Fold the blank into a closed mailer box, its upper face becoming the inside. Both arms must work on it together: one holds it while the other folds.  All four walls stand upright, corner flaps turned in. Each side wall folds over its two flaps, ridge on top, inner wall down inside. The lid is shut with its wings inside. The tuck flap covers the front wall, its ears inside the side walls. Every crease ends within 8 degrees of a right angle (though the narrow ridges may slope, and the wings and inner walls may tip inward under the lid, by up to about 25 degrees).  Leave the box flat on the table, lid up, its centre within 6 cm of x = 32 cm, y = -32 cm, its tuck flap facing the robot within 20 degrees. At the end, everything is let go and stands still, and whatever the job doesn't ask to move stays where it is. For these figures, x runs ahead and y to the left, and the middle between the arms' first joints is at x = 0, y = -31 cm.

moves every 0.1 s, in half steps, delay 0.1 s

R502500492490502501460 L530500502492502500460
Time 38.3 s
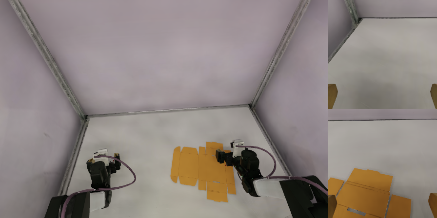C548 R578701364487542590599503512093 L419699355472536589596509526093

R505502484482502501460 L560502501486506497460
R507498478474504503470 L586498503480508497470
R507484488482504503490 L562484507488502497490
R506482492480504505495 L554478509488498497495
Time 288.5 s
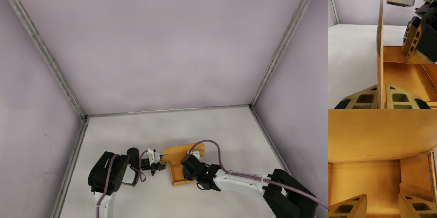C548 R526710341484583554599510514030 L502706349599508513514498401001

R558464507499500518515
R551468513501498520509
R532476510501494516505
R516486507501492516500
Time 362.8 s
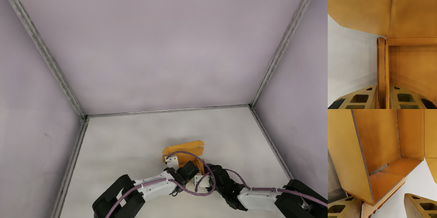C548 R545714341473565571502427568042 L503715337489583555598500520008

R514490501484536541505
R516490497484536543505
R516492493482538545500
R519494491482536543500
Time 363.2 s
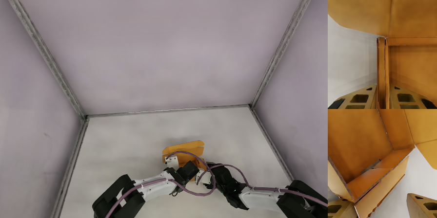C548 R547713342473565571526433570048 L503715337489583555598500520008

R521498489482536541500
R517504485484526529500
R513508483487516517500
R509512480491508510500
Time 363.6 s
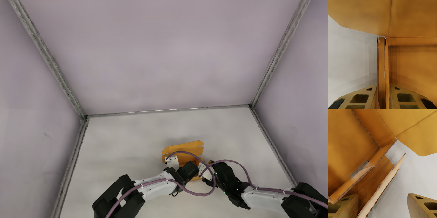C548 R548711343473563572547443568048 L504715337489583555598500520008

R509510480494504506500
R507510482494502506500
R507508482494502504500
R507506486
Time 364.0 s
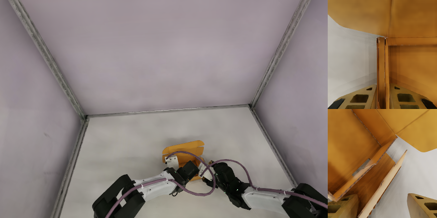C548 R548712342472564572550446568048 L504715337489583555598500520008

R507506490
R504508492
R504508496
R502504498
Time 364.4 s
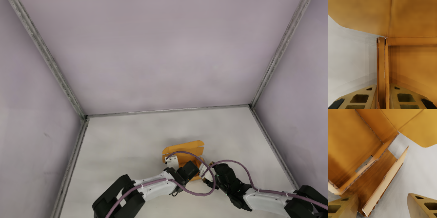C548 R549712341472565571551448568048 L504715337489583555598500520008

hold
hold
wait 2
R504500502500506506500
R506502504497514512500
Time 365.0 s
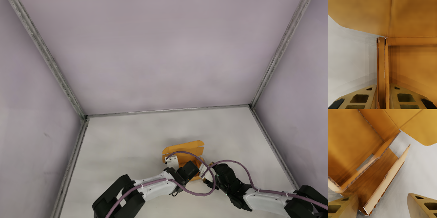C548 R549713341472565571551448568048 L504715337489583555598500520008

R510502507495520516500
R509500511495524520500
R514500509493530526506
R518500507490534534506
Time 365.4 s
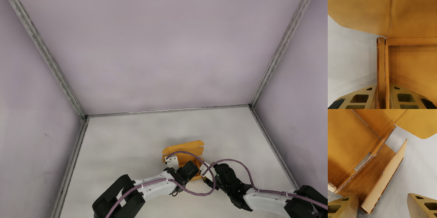C548 R550713341473566571560454566050 L504715337489583555598500520008

R520502503488536537505
R520500501488538541500
R516496503490536544500
R512492503492536546500
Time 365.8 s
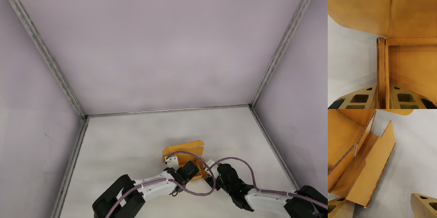C548 R554715340476567570577469556055 L504715337489583555598500520008

R510492505492534544505
R506490506494534544505
R504486508498530540505
R504486508500524534500
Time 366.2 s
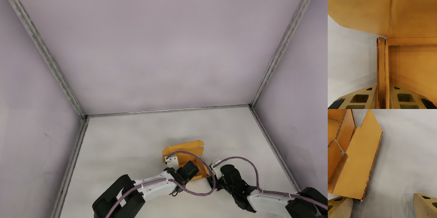C548 R557717339477569569590487543060 L504715337489583555598500520008

R503482512503516526500
R503478518507510518500
R499476518509504513500
R497476518510502509500
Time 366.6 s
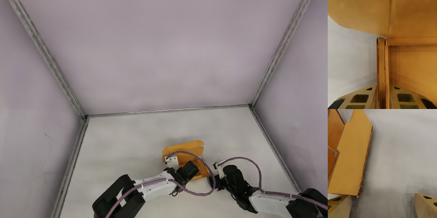C548 R559718338476569568594497535062 L504715337489583555598500520008

R495476516512502507500
R495478516512502507500
R495478516510502505500
R495478516510500505500
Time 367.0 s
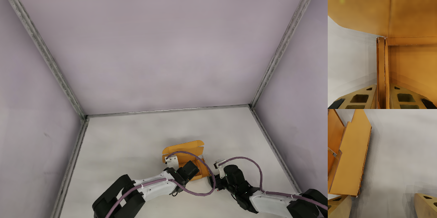C548 R560717339476569568594499535062 L504715337489583555598500520008

R495480516510500505500
R495482514510500505500
R495486512508500502500
R498490508
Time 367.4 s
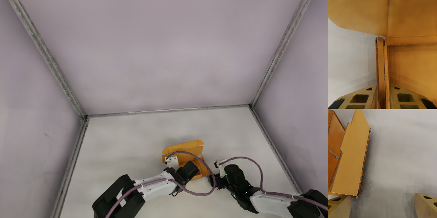C548 R559716340475567570594499534062 L504715337489583555598500520008

R498496504
R500498502
hold
hold
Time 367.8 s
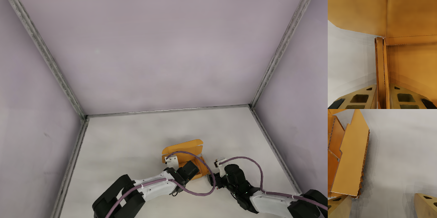C548 R559715340474565571594499534062 L504715337489583555598500521008

hold
R502502494
R505506490
R507504478
R510502466
R504488464498500498514
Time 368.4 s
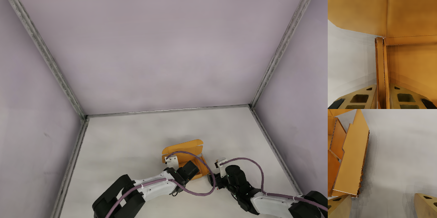C548 R559714340474563573594500534062 L504715337489583555598500521008

R498480464494500498514
R488486467492502496508
R484496469492504494500
R477502483494506494500
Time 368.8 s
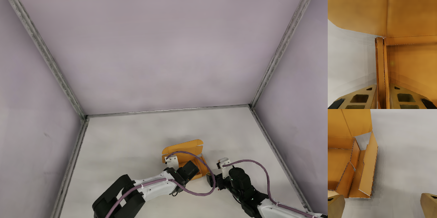C548 R557706337470556577593501536076 L504715337489583555598500521008

R474494497498508494500
R473490517504510496500
R472492531506510498500
R478500543508510498500
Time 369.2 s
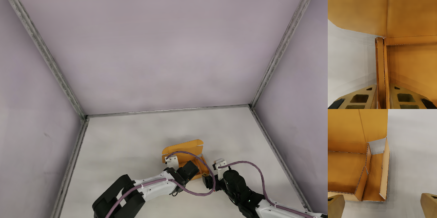C548 R552704337470555578593500536076 L504715337489583555598500520008

R479494553512510503500
R477488561514508505500
R478486565516506505500
R485486549512504503500
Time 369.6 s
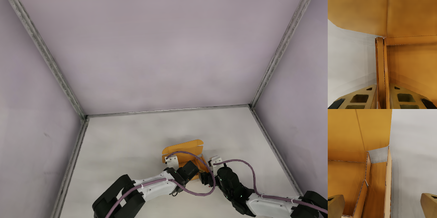C548 R549705342472553580594499534076 L504715337489583555598500520008

R490488546508504500500
R488492541
R488500543
R492508530
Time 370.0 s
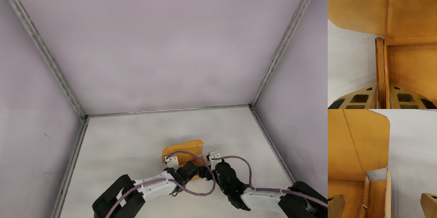C548 R547703350472546584595501531076 L504715337489583555598500520008

R493512522
R491514520496498496500
R489514523496498496500
R489512523496498496500
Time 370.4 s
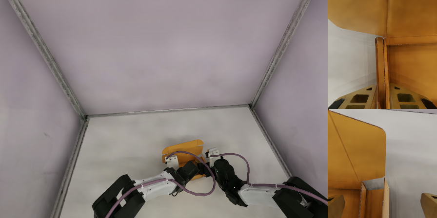C548 R546702353473546585595500530076 L504715337489583555598500520008

R489512523496496496500
R489512521496496496500
R491514516494496496500
R492514508494496496500
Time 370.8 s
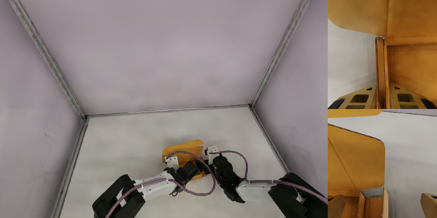C548 R546702356473545585595500530076 L504715337489583555598500520008

R494516504494496496500
R494518504494498494500
R494518504494498494500
R496518504494498494500
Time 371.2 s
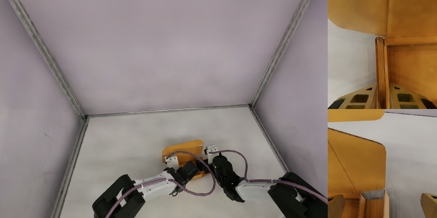C548 R545702357473545585595500530076 L504715337489583555598500520008

R496516502494498496500
R498512498494498496500
R500510496
R500512496
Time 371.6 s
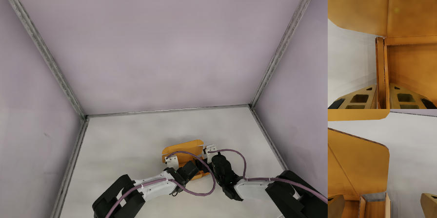C548 R545703357473546585595500531076 L504715337489583555598500520008

R502512494
R502508496
R500506498
hold
